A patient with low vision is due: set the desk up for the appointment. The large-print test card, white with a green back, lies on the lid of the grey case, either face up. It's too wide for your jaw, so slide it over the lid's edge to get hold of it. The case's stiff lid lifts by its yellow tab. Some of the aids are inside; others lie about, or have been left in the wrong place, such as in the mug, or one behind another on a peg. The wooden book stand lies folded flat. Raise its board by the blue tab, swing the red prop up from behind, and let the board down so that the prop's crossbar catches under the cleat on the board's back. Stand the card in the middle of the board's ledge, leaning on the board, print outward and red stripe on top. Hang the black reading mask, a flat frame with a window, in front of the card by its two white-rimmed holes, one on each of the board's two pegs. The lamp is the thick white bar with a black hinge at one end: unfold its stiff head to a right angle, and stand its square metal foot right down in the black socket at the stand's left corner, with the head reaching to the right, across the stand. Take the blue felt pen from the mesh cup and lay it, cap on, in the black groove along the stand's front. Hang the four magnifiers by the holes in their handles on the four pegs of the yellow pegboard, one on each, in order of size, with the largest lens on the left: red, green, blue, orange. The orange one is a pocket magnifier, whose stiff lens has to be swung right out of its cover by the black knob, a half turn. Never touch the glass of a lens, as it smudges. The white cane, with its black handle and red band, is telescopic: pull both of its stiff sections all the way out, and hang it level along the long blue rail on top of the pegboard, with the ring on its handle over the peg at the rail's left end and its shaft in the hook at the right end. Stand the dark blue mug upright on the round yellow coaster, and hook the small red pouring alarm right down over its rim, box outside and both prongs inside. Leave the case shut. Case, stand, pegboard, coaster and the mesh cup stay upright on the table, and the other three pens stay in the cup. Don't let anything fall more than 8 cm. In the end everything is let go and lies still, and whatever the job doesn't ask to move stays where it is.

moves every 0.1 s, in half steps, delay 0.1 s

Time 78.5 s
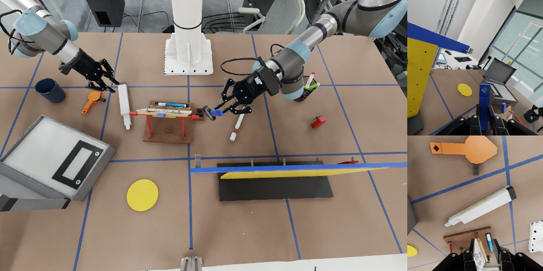C565 R410669380546589495524493597040 L519634331425535445435452559020

R338602537511510587500 L693544387487408441490
R364584530510512573500 L695542389487410441490
R407556521507510550500 L690536396489418441490
R441534513504506532500 L684532402491422443490
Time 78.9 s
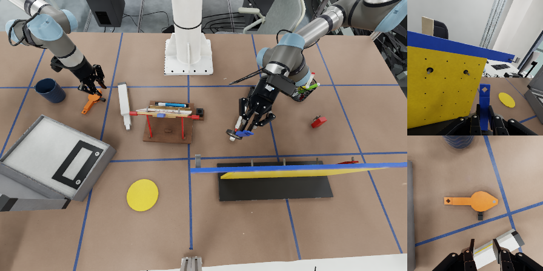C565 R390682384510599499528499596040 L542641316462546420408474529020

R469518508503504516500 L657524421493436452490
R486508505502502508500 L630518433494446460490
R494504504 L587508455495464474490
L554504471497478484490
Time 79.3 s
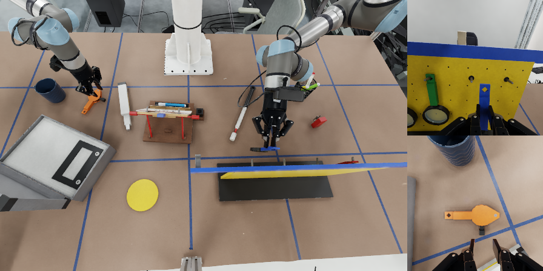C565 R385685385500600500530500595040 L562644306496548412400494502020

L529502484498488492490
L514500493500494496490
L506500496
hold
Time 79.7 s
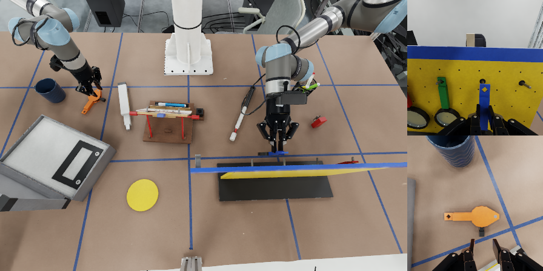C565 R384686386500600500530500595040 L567645303505547412400500494020

hold
hold
hold
hold
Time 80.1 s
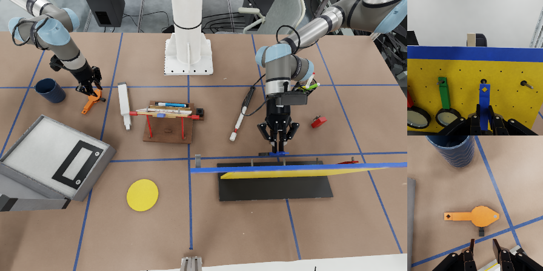C565 R385686386500600500530500595040 L568645303505547412400500494020

R500498500500500500492 L498502492496502500490
R500498500500500500492 L499506482492502500490
R500500500500500500492 L499508474492502500490
L502514470
L502514468
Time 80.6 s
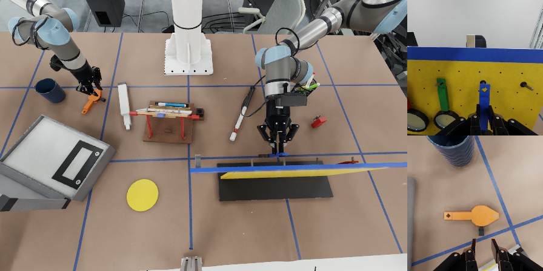C565 R385685386500600500530500595033 L567645301505545411400500494020

L504516466
L504516462494500500490
L504518460492500500490
L504516468492500500490
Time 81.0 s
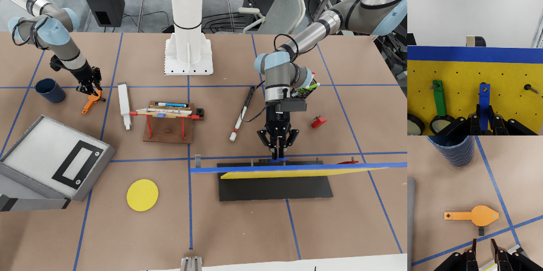C565 R385685386500600500530500595032 L567647297505544410400500495020

L503510478
L503508488
L502504494
L502504496
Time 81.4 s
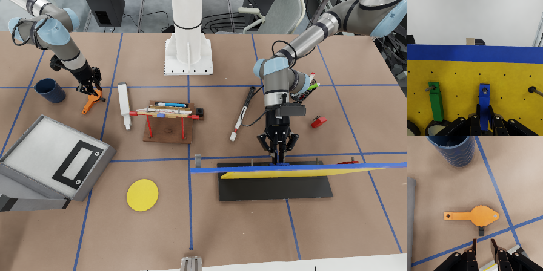C565 R385685386500600500530500595032 L568648294505541409400500495020

L500502498
hold
hold
hold
